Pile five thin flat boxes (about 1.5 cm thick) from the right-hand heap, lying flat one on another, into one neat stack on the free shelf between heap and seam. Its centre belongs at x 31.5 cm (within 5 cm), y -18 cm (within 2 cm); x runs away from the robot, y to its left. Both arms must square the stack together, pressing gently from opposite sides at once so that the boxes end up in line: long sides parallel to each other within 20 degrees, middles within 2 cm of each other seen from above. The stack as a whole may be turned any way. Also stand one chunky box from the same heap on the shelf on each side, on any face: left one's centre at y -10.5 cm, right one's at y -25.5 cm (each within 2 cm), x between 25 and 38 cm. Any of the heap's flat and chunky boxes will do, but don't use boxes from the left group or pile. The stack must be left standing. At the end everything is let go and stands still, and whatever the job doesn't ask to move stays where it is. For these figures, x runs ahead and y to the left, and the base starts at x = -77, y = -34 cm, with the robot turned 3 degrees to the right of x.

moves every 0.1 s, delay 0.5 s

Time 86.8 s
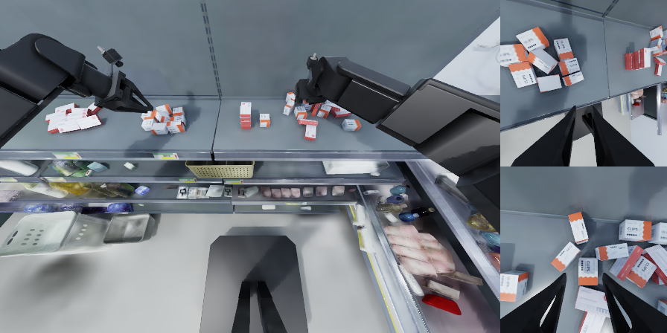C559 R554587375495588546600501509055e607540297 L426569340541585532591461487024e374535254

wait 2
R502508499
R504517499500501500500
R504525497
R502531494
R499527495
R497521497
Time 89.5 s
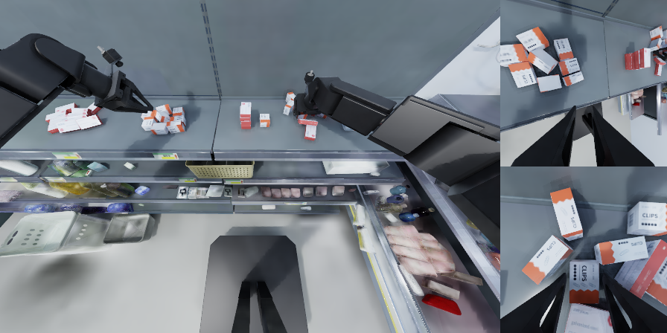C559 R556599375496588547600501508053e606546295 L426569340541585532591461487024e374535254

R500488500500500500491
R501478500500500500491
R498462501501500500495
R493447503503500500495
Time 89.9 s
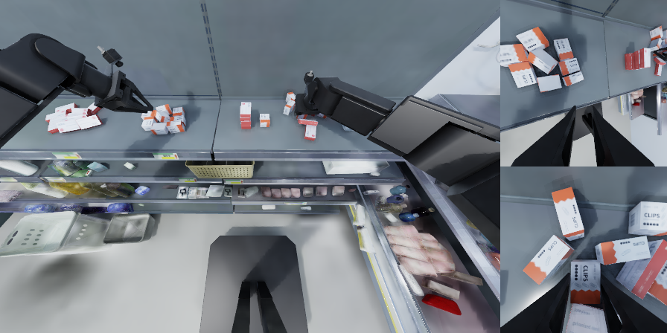C559 R556599375496588547600501508040e606546295 L426569340541585532591461487024e374535254

R474448499504500500495
R456458493503500500506
R433477486
R420487484501496500500
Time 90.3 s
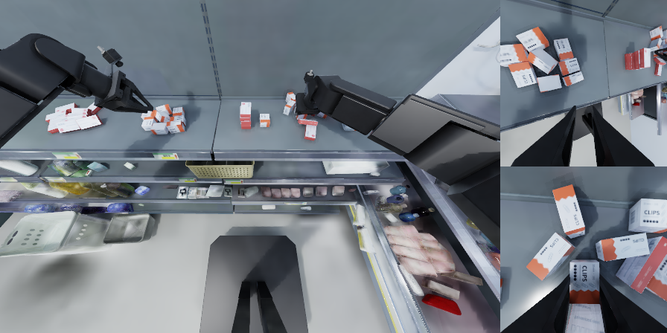C559 R555595374496590544600501507037e606544296 L426569340541585532591461487024e374535254

R424491483
R430490486502499499500
R433489488
R432490487501500500500
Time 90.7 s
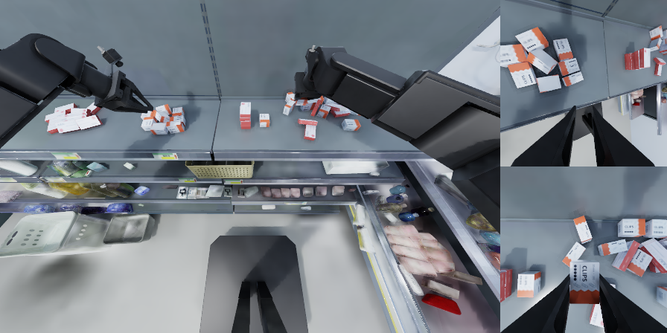C559 R543580372498588547600501502037e599538302 L427569341542585532591461486024e374535254

R436492489
R440492491
R448500493501502498500e445488503
R454508495501503498500e449494498
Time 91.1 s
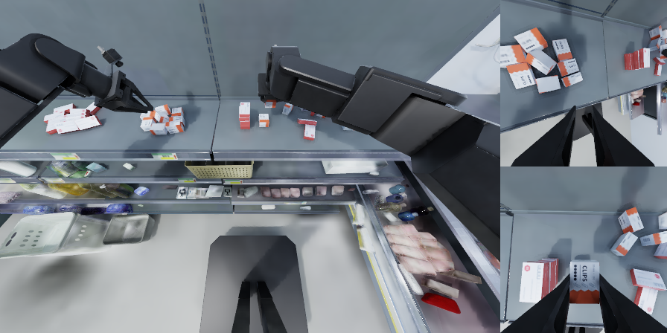C559 R513578365497588547600502504037e577537310 L426569340541585532591461487024e374535254

R471522497
R484533499
R498542499498502499500
R505539501498502499500
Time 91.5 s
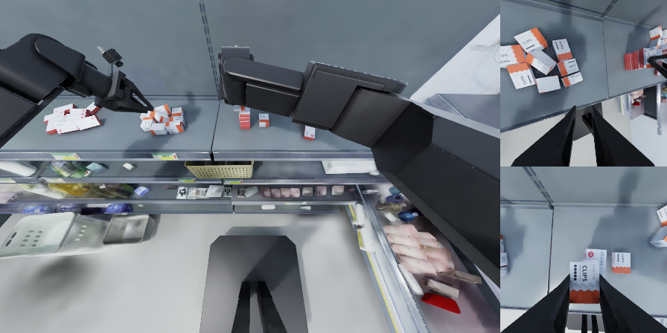C559 R487577359496588547600503503037e555536312 L426569340541585532591461487024e374535254

R504525503
R502520503
R501514502
R501512500
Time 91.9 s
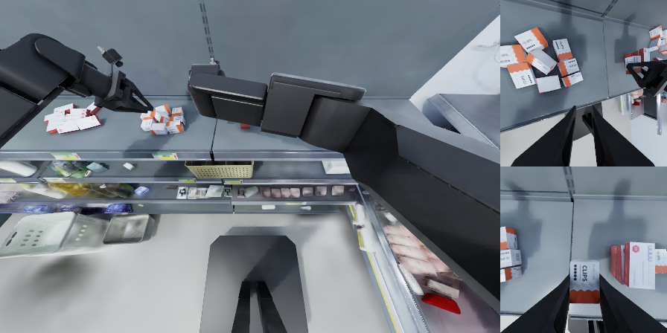C559 R477588357498588547600501503037e543541310 L426569340541585532591461487024e374535254

R501506501
R501501502
R500498502
R500499502
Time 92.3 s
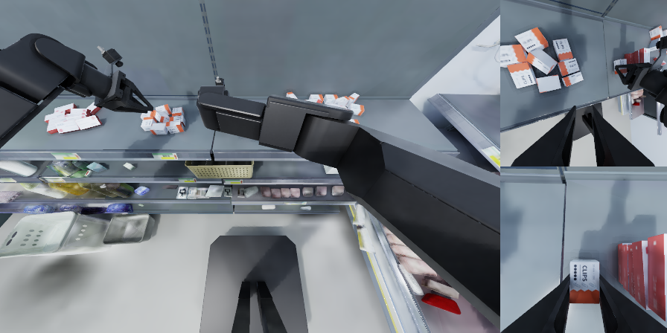C559 R477597357498588547600501502037e542548308 L426569340541585532591461487024e374535254

R501499502
R501499501
hold
hold
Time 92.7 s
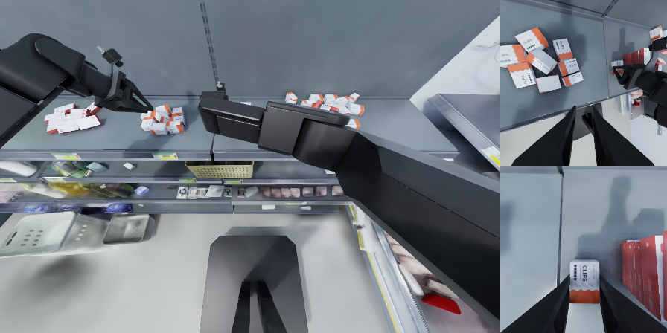C559 R478599357499588547600501502037e542550307 L426569340541585532591461487024e374535254

hold
hold
R501499501500500500519
R500499500500500500519
R501499500500501500512
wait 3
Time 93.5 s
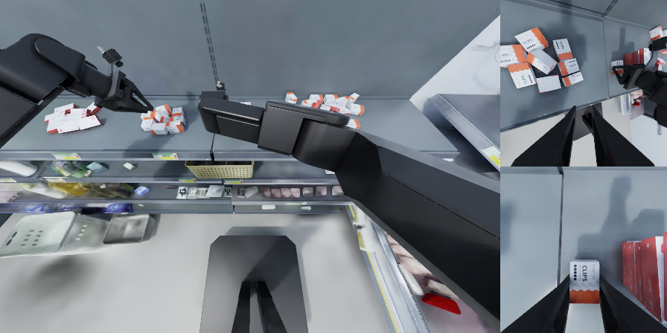C559 R478599357499588547600501502043e542550307 L426569340541585532591461487024e374535254

R500490500
R500480500
R499465498
R498455494
R498457488502497500500
R502461487
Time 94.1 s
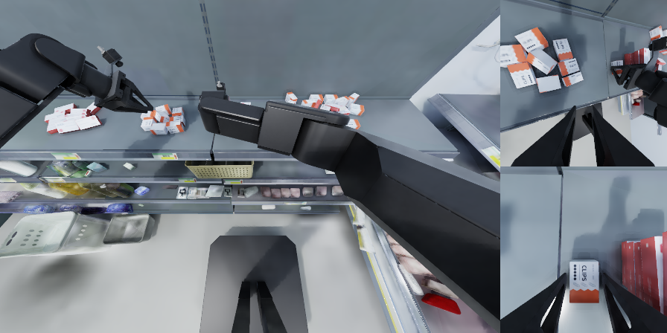C559 R478599357499589546600501500054e542548308 L426569340541585532591461487024e374535254

R502468486
R501471486
R501476487
R502480490
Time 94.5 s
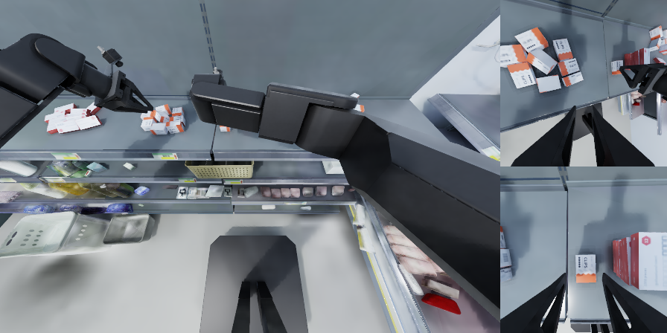C559 R477584354499589546600502499054e542539311 L426569340541585532591461487024e374535254

R503489495
R504496498
R505502499
R504502500
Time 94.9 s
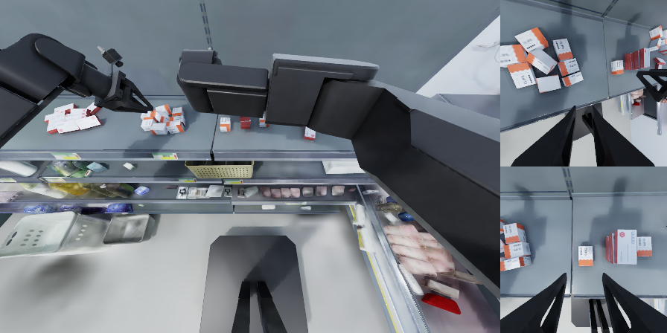C559 R477572349498588547600502500054e543529313 L426569340541585532591461487024e374535254

R504501500e503494501
R504502499e503494501
R503496502
R501498501
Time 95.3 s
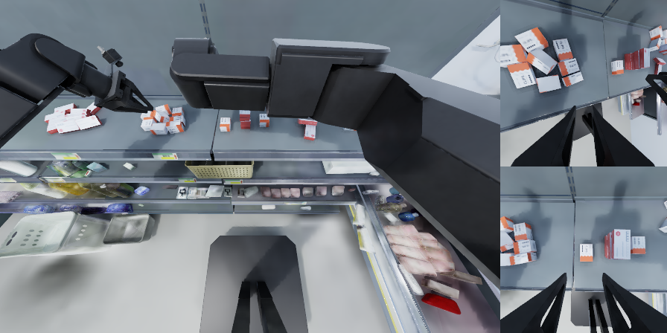C559 R476569348498588547600502501054e543525313 L426569340541585532591461487024e374535254

hold
hold
hold
hold
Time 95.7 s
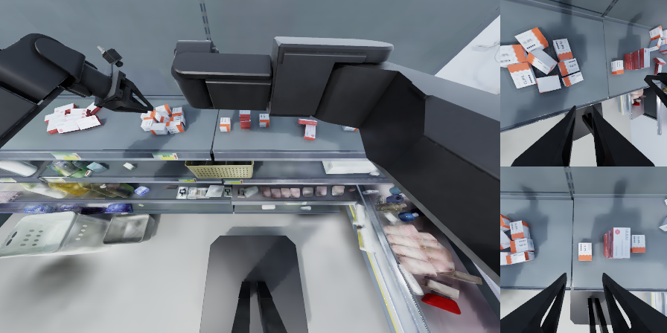C559 R477570347499588547600501501054e543524313 L426569340541585532591461487024e374535254

hold
hold
hold
hold
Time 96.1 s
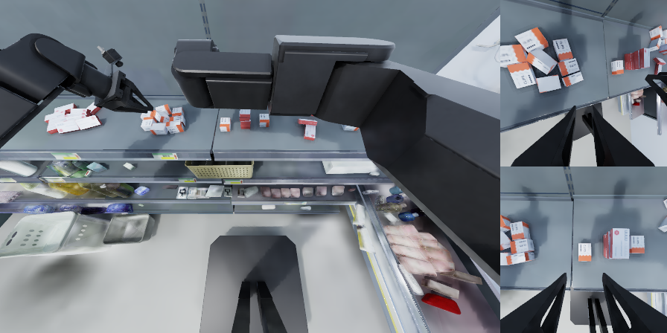C559 R477570347498588547600501501054e543524313 L426569340541585532591461487024e374535254

hold
hold
hold
hold
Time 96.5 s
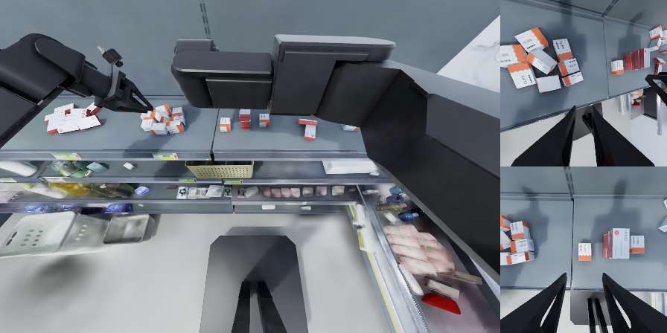C559 R477570347498588547600501501054e543523313 L426569340541585532591461487024e374535254

hold
hold
hold
hold
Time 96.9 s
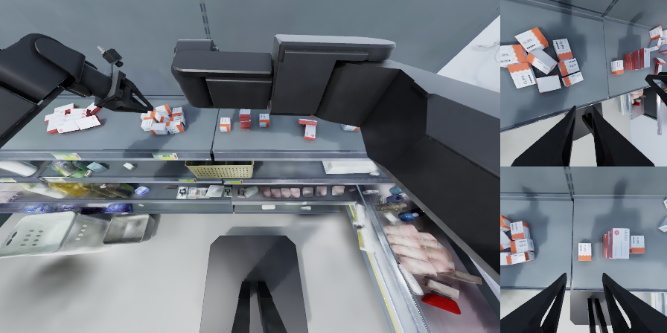C559 R477570347498588547600501501054e543523313 L426569340541585532591461487024e374535254

hold
hold
hold
hold
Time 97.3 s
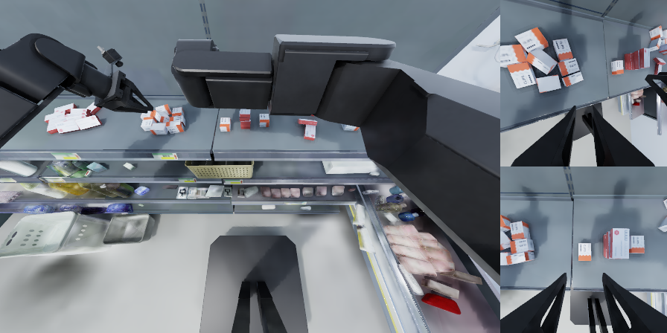C559 R477570347498588547600501501054e543523313 L426569340541585532591461487024e374535254

done
